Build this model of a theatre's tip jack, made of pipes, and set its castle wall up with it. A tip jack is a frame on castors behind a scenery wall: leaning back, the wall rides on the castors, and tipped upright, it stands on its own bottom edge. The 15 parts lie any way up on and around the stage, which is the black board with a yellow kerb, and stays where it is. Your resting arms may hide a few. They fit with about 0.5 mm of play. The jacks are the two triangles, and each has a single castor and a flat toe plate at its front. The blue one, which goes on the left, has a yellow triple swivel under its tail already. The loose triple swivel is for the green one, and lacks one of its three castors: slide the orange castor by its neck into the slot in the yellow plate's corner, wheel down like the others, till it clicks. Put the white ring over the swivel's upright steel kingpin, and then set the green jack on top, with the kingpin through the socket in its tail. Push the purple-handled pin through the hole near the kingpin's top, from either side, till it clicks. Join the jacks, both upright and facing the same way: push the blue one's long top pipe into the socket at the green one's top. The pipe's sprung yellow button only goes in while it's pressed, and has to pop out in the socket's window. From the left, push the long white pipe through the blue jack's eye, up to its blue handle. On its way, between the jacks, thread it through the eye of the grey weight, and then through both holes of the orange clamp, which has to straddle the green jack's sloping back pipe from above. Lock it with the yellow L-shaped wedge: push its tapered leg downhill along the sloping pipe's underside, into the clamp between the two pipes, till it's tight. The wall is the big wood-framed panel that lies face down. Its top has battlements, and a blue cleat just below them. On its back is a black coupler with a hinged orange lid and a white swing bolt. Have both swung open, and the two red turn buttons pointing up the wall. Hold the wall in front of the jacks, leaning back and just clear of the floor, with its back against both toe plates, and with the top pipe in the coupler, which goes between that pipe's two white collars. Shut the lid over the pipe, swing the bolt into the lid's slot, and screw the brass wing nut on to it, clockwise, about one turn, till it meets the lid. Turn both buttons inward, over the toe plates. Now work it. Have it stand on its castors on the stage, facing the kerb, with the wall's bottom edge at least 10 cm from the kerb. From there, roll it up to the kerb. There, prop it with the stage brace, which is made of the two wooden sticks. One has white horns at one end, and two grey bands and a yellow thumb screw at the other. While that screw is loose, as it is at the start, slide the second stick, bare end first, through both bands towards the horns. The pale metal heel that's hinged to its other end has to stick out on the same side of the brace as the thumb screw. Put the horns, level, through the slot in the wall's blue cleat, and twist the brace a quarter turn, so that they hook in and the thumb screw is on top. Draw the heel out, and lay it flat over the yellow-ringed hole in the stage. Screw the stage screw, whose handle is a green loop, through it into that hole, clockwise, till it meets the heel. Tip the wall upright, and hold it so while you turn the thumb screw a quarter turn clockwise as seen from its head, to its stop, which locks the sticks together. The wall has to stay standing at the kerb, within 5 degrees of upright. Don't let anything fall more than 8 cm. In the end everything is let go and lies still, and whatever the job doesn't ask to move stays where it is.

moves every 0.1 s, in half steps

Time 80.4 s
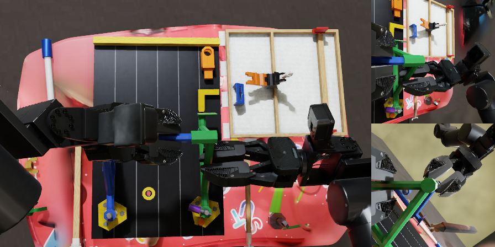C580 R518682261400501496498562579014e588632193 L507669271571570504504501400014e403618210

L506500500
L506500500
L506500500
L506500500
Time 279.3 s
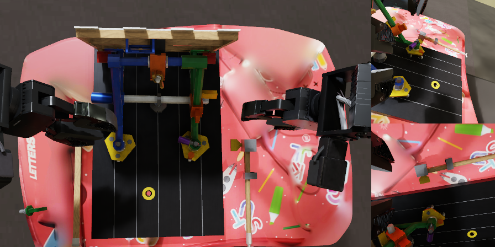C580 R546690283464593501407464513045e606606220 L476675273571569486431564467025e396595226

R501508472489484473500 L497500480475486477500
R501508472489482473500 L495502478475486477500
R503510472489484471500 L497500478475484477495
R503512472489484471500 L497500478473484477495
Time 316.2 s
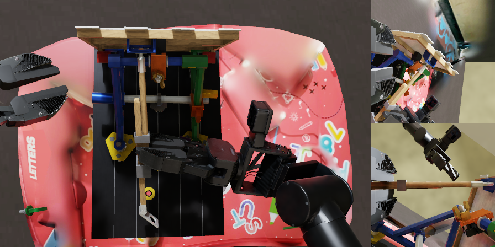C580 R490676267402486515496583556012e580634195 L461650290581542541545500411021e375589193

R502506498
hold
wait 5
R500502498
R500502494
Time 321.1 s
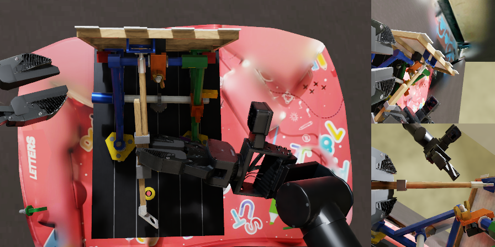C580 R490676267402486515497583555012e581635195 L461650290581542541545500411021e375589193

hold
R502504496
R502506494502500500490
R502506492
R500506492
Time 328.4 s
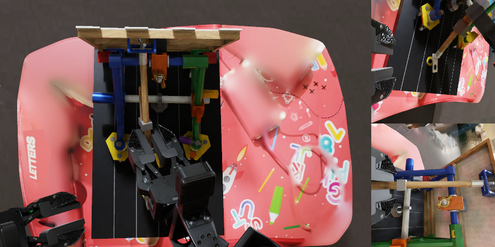C580 R492682276467552579594522526012e574637166 L462698237571567521529500404021e374593181

R498506504507516480490
R496506502507516482490
R498506504507518482490
R496506502505518482490e471508525
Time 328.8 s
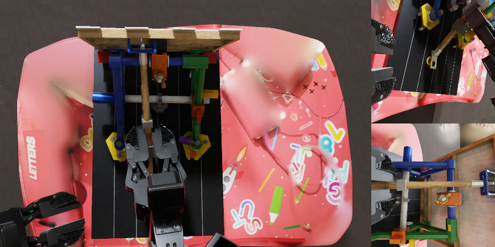C580 R493683277486551585599506513012e567638167 L462698237571567521529500404021e374593181

R496506502505518482490e476508533
R496504504505510488490
R494502500
hold
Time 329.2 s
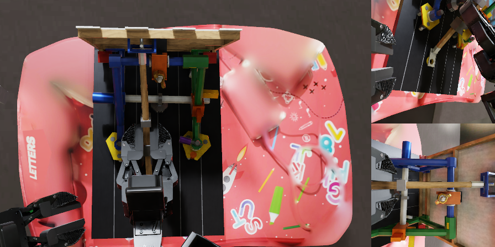C580 R493684278495550587600499507012e564639171 L462698237571567521529500404021e374593181

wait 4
R498500500
R498502502502502500490e515502527
R500502502e515502527
R500500502
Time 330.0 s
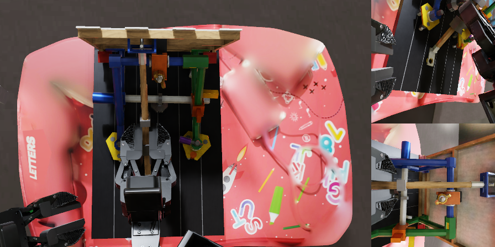C580 R492684278495549587600499506012e565639174 L462698237571567521529500404021e374593182

hold
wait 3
R502500500500500500514 L482496501497504514500
R502500500500500500511 L462492500493506528500
R505486474498494500509 L456484508496506530500
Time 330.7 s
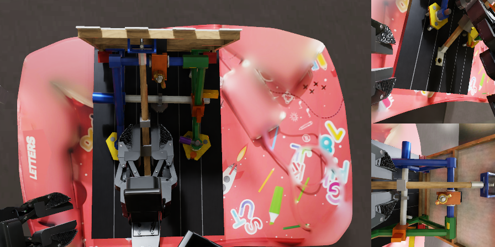C580 R493683277495549587600499507020e567639174 L458698236562577517526500404021e373590182

R505472448498486498500e558490495 L460486506495506528500
R502474454498488500500e552490499 L474490505497504520500
R510476463498478498500 L472488505497504522505
R524476459496468496500 L460488500496506530505
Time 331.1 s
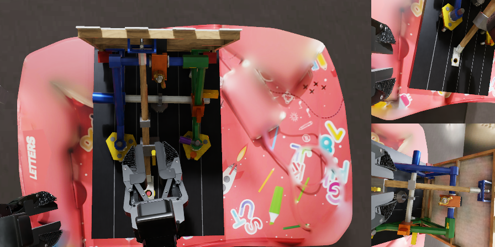C580 R495680267484552584598497521022e580635174 L450696236547588512523501403023e372587184

R538480458496464496500 L456484506496508532506
R540480462496464498500 L458486506494508532500
R544486464496466496500 L460490508496506530500
R542488464496466496500 L462494506496506530500
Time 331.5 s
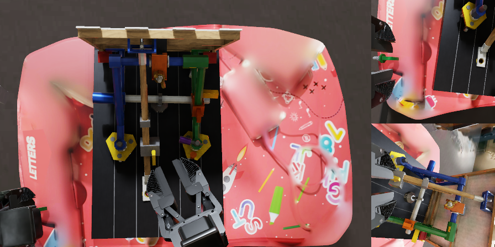C580 R503677258464556575589496546022e602624176 L440695236524597505518501402028e374589188

R544492464496464496500 L470520501495506526500
R544494464496464496500 L484542505497504520500
R544502464496466496500 L492532496497502512500
R542508464496466496500 L500510498
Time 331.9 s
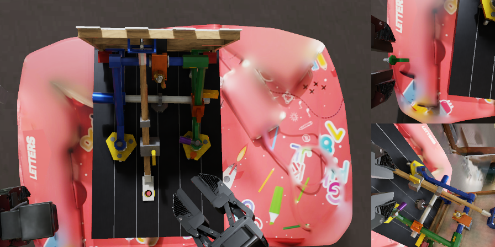C580 R512678250447559560573497568022e619608179 L437700237512599503515501401028e377596192

R540520466496464496500
R539528470496464494500
R539542476496466494500
R531548478496466494500
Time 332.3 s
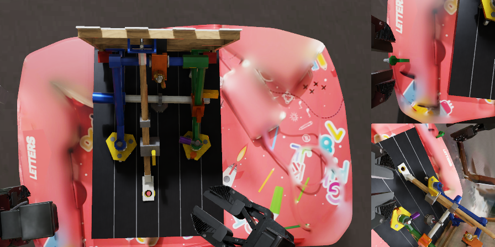C580 R519684243434563542552497586022e625597183 L437700237512599503515501401028e377596192

R527550483496470494500
R521540489496476496500
R518534491496480496500
R508518498498488498500
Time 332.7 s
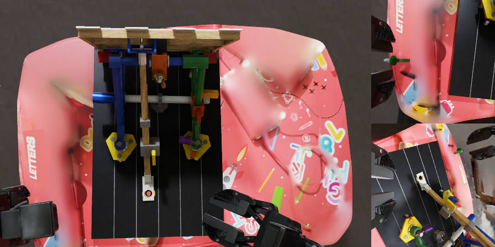C580 R523692240430566528536499593022e625597184 L437700237512599503515501401028e377596192

R506514498500492500500
R504516494498488500500
R506518494498490498500
R506512500500492498500
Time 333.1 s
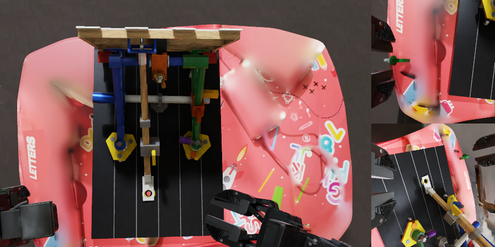C580 R524695239429567522529499596022e624598185 L437700237512599503515501401028e377596192

R504512496498492500500
R504514498498492500500
R504514496498492500500
R502508498500494500500
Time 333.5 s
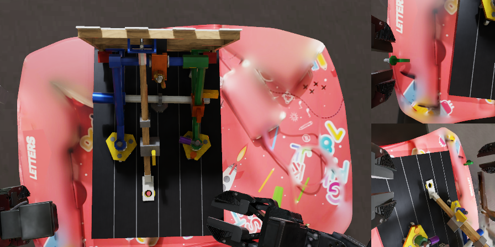C580 R526698238428567518523500597022e624600185 L437700237512599503515501401028e377596192

hold
hold
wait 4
L504518502
L506534502
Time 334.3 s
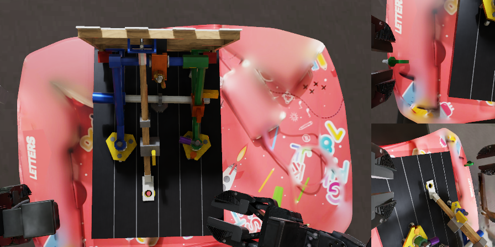C580 R525698238428567517523500597022e624600186 L437702238512599503515501401028e378597192

L504528498
L504524498
L504524502
L504524498
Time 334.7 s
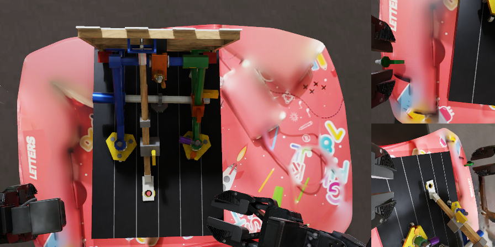C580 R525698238428567517523500597022e624600186 L438707238512599503515501401028e380600193

L502520498
L502514498
L502512498
L502514498
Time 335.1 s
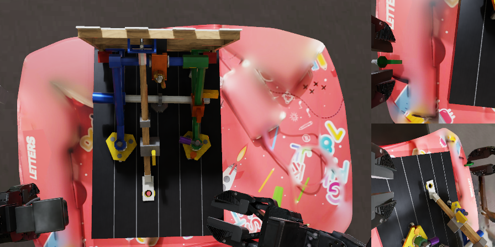C580 R525698238428567517523500597022e624600186 L438710238512599503515501401028e381602193

L502516498
L502516498
L502508498498500500471
L500502498498500500471
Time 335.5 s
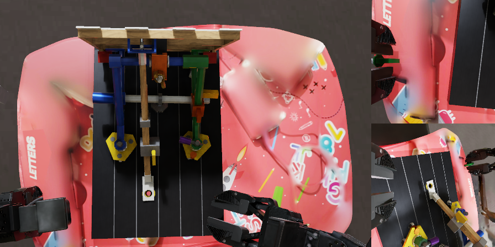C580 R525698238428567517523500597022e624600186 L439712238512599502515500401013e381603193

L500500502500500500481
L498500500500500500493
L500500500500500500493
L500500500500500500493
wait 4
L506468502504496494493
L512434503507492488493
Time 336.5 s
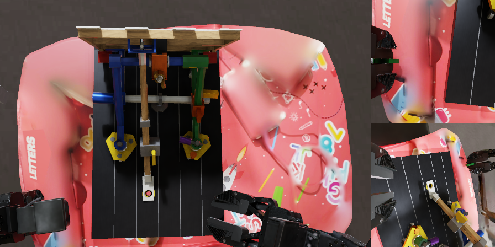C580 R525698238428567517523500597022e624600186 L440708238516599504517501401007e380601192

L526440509513488479493
L543460510515486473493
L550474502513484471493
L550478505513484473493
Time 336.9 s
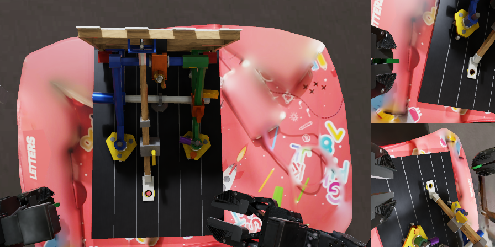C580 R525698238428567517523500597022e624600186 L450700240533593517528508404007e376595186

L552482505513484473493
L554484505515486471493
L550488503513486471493
L548488504511484473493
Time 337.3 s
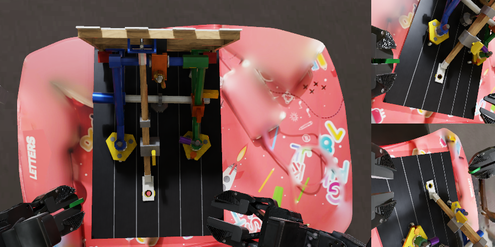C580 R525698238428567517523500597022e624600186 L462696243549581531540511409007e375594182

L550486505513484473493
L556486505515484471493
L556490501513484471493
L556490499511486471493
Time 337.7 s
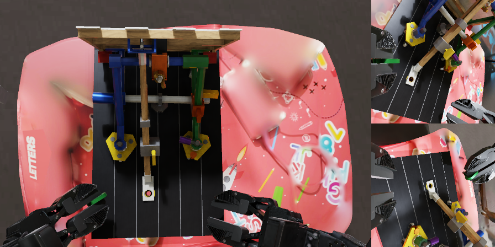C580 R525698238428567517523500597022e624600186 L472692245559567545552511415007e376598179

L554488503513486471493e524544467
L554488505513484471493e530552462
L554490505513482471493
L554490505515484471493
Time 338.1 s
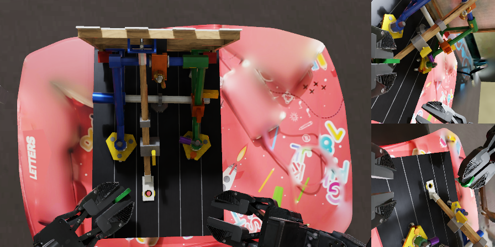C580 R525698238428567517523500597022e624600186 L485689247566546559564507423007e384609172

L554496503513486473493
L548502504509486478493
L536502502507490484493
L520514499505494490493
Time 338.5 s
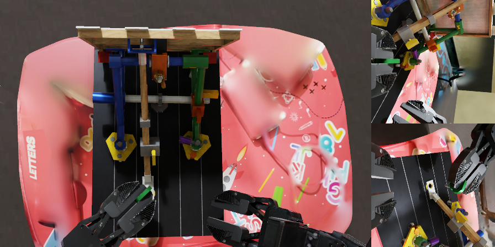C580 R525698238428567517523500597022e624600186 L494688249567531568570503429007e392619168

L508524500502496494493
L506526500500498496493
L504518500502498496493
L504514502
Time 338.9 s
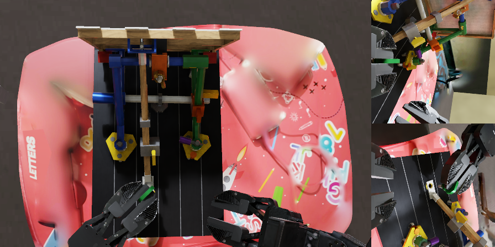C580 R525698238428567517523500597022e624600186 L495693249567528569572501430007e397623167

L504514502502498496493
L506512502
L504516500502498498493
L504508502
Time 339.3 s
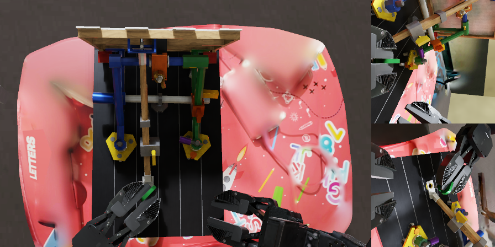C580 R525698238428567517523500597022e624600186 L496695249566526570573501431007e400625167

L502504500
hold
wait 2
L500506500498500498493
L498512498494498498493
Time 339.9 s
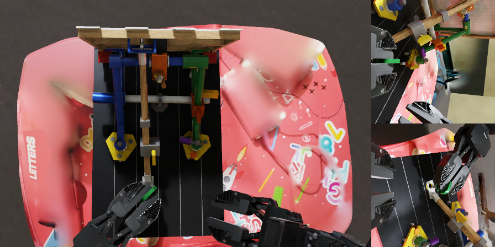C580 R525698238428567517523500597022e624600186 L496697249566526570573499431007e401626167

L496514498494498498493
L500508498
hold
hold
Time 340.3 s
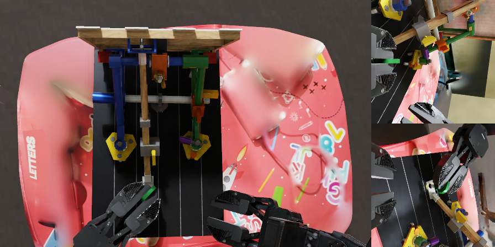C580 R525698238428567517523500597022e624600186 L496698248566527570573498432007e402626167

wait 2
L500502500
L500506500
L500508500
L500508500
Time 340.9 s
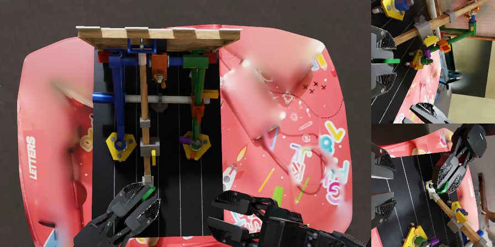C580 R525698238428567517523500597022e624600186 L496699248566527570573497432007e402626167

L500506500
L500506500500500502493
L500506500
L500508502
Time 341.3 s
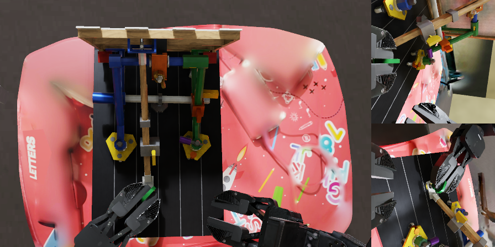C580 R525698238428567517523500597022e624600186 L495701248566528570573498432007e403627167

L500508502
L500508500
L500504500
hold
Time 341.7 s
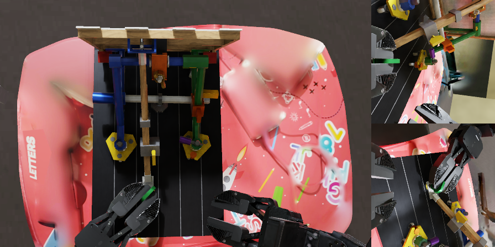C580 R525698238428567517523500597022e624600186 L495702248566528570573498432007e404627167

hold
hold
L500500500498502500516
L500500500498502500516
L498500500500500502513
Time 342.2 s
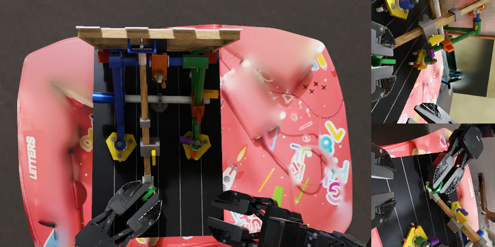C580 R525698238428567517523500597022e624600186 L496702248566528569573497431018e404627167

L498502500500500502506
hold
hold
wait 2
L487496489492500508500
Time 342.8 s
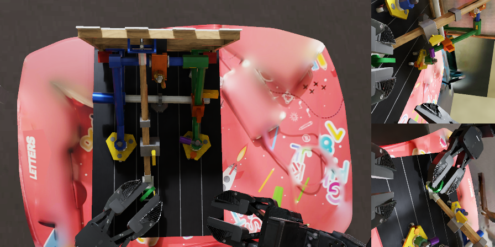C580 R525698238428567517523500597022e624600186 L495702248566530569573498431021e402626167

L479492477485500515500
L485488481479500519500
L493490488475500523500
L500484498475500523500
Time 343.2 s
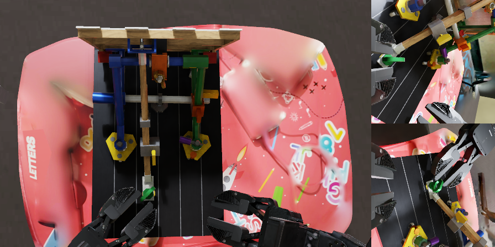C580 R525698238428567517523500597022e624600186 L492702244559552562573498432021e394620169

L500484504477500523500
L502482508477502521500
L502482510477502521500
L503482514477500523500
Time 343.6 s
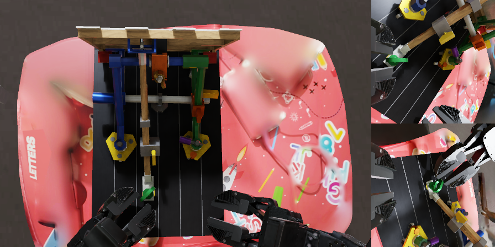C580 R525698238428567517523500597022e624600186 L491701243548573549573498432021e393620176

L511480511477500523500
L511480515479500523500
L509482516477500521500
L509484516477500521500
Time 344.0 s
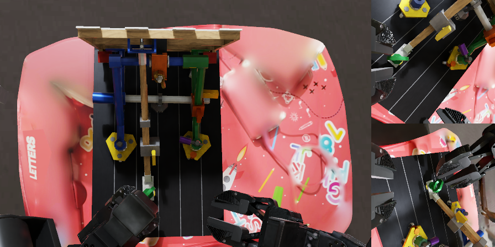C580 R525698238428567517523500597022e624600186 L492699243535587535573498432021e403627184

L509484518477500523500e605548551
L511486515477498521500
L513486515475498519500
L510490509473498521500e557488597
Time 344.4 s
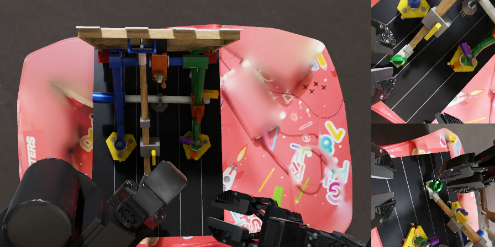C580 R525698238428567517523500597022e624600186 L493697245517597517574499432021e424634198

L504492510473500525500e532464617
L506500508473502525500e520448621
L500510510477502525500
L497508510489502517500
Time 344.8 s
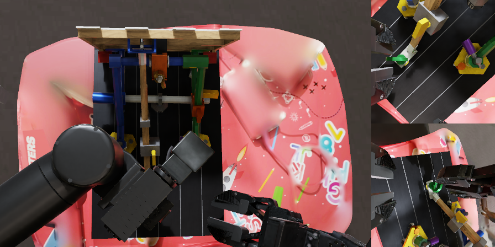C580 R525698238428567517523500597022e624600186 L494697246501600499574499432021e429626217

L500502506
hold
hold
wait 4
L500510500
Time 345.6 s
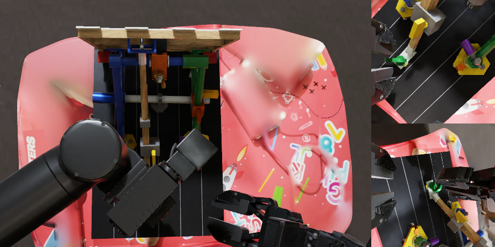C580 R525698238428567517523500597022e624600186 L494698246500600499573500432022e430625220

L500520500500502498500
L500516498
L500512500e483484517
L502512500500502498500e479478523
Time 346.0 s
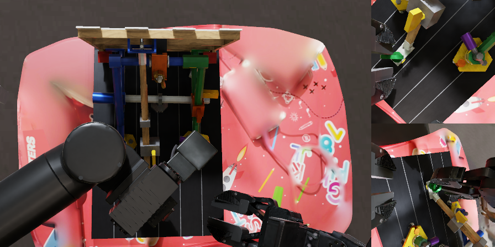C580 R525698238428567517523500597022e624600186 L495701245502600498573497432022e430624220

L490514508
L494512502
L498506500500500500478
L500502498500502500478e490490508
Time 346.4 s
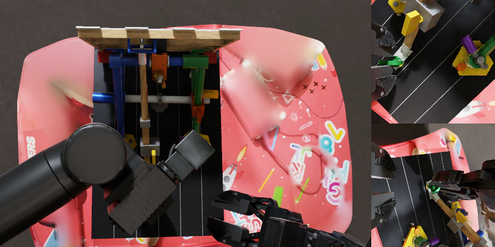C580 R525698238428567517523500597022e624600186 L494703246501600499572498431011e429623222

L498500498500502500485e491490510
L496500500500500500494
L498500500500500500494
L498500500500500500494
L500502500500514506494
